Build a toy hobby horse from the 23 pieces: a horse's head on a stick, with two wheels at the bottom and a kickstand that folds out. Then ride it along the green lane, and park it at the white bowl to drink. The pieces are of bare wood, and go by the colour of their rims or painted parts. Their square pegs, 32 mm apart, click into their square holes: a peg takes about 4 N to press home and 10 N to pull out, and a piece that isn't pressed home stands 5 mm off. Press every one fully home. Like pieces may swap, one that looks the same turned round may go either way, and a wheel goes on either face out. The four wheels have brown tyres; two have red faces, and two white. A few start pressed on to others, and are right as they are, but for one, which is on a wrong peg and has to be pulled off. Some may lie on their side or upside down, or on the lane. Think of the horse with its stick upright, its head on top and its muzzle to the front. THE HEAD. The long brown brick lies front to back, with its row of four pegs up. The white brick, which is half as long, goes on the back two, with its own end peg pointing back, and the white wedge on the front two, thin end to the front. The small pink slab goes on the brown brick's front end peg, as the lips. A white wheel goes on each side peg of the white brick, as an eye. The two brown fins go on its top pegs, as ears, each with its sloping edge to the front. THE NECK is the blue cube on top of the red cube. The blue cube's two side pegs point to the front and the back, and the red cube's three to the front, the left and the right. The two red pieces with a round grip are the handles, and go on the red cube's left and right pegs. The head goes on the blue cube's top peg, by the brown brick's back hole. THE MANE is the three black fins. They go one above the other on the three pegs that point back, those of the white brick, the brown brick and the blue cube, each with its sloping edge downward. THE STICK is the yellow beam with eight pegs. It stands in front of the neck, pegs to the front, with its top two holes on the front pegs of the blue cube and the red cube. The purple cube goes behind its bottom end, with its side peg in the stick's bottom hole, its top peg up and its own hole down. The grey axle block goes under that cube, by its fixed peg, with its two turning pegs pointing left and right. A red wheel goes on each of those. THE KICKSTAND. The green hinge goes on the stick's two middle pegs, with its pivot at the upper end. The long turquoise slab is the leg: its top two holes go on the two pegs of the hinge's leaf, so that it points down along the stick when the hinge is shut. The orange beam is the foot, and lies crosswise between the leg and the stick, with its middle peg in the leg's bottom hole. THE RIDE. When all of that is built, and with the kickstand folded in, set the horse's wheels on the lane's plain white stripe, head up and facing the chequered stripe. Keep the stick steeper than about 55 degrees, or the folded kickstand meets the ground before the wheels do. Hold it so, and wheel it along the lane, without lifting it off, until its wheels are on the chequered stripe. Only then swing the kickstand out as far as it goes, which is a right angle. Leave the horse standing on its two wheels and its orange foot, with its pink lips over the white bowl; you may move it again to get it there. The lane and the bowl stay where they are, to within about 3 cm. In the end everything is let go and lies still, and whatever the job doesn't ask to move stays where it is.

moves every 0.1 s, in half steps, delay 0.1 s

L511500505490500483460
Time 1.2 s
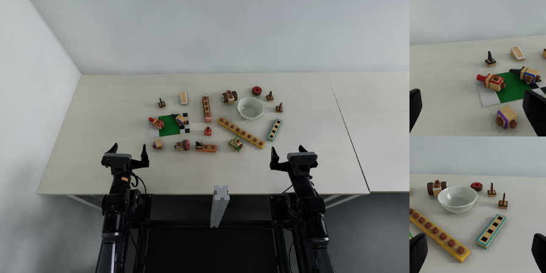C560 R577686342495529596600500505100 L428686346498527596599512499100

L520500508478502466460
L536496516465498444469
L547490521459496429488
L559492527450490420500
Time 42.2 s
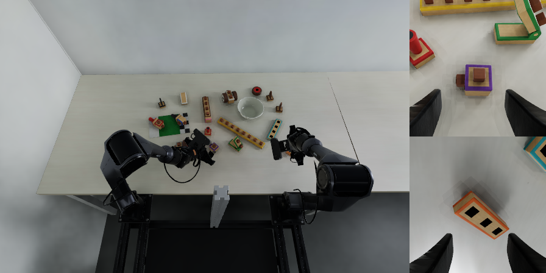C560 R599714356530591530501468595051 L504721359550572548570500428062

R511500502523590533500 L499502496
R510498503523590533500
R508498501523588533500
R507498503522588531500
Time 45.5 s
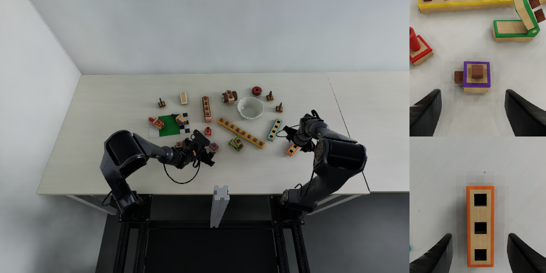C560 R603722362517597517570500429051 L504721358550572548570500428062

R511546505
R507534503
R506526501
R503516498
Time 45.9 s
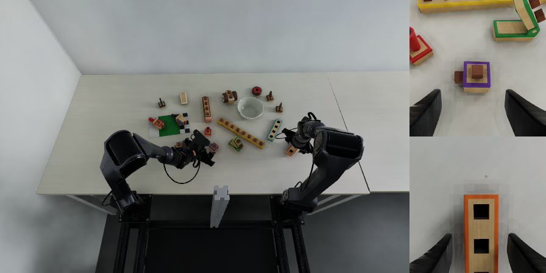C560 R604728363518597517570500429051 L504721358550572548570500428062

R502510496
R501506494
R501504494
R501504494
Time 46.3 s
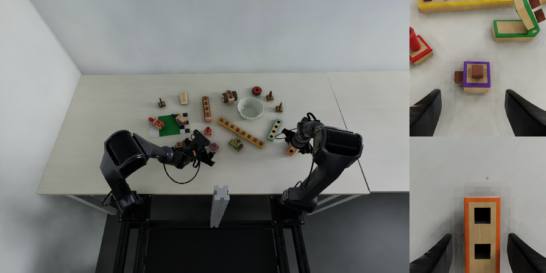C560 R605729364518597518570500429051 L504721358550572548570500428062

R501504494
R501504494
R502502496
hold
hold
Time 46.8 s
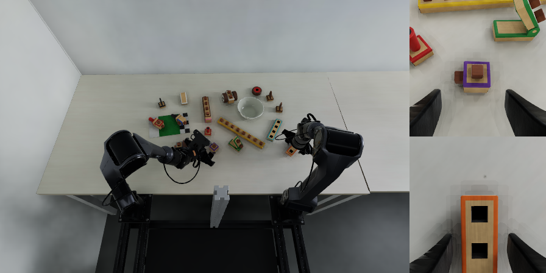C560 R605729363518597517570500429051 L504721358550572548570500428062

hold
hold
R500500500502498499460
R500500500502498499460
R500500500502500499464
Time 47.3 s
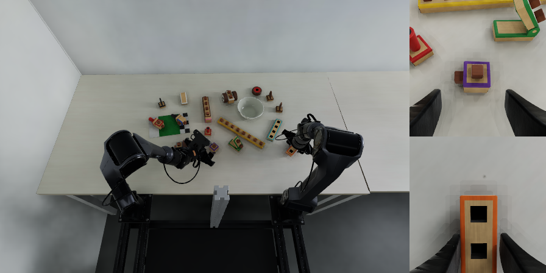C560 R605729363518597518570500429031 L504721358550572548570500428062

R500500500500500500470
R498500501500500500470
R498500501500498500470
R500486500
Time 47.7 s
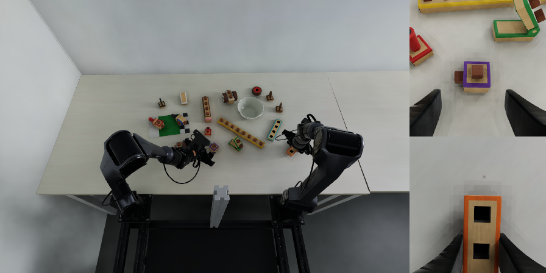C560 R605729363518597518570500429031 L504721358550572548570500428062

R501474502500502500490
R500448503498500501490
R499428506498498501490
R494434526493472497490
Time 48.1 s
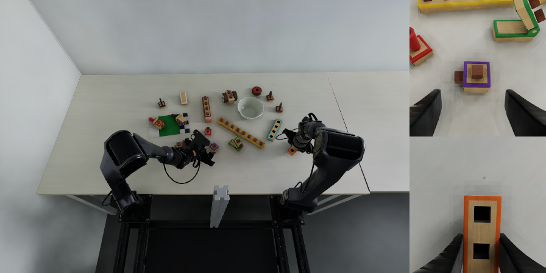C560 R605724363518597518571500430031 L504721358550572548570500428062

R490450541489448495490
R484464558488426494490
R479474564488416494490
R476480566488412494490
